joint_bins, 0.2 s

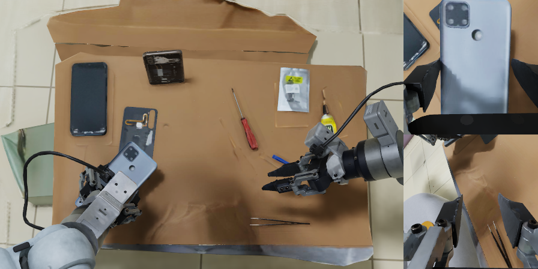R joints -25 20 -27 103 67 -37 -45, 362 -120 142, 0 82 -57, 72 -40 -57, 36. L joints 9 -22 62 -128 -65 34 -36, 400 156 75, 58 -21 -78, -65 -70 -30, 74. Camera 121 22 1224, 30 -2 -95, -7 -100 0

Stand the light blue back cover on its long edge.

130 127 125 128 129 129 129 99 112 125 153 128 158 122 137 159
